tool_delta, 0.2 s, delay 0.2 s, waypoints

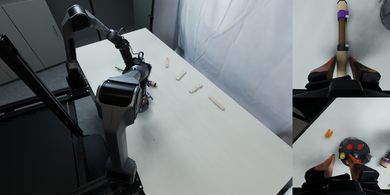R -42 599 434, -14 99 0, 17 2 99, 34. L -70 672 697, 28 95 -17, -52 0 -86, 38. Camera 688, 1 79 61, 100 -1 0

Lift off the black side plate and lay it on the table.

R496502511498500501499 L511498478501501500501
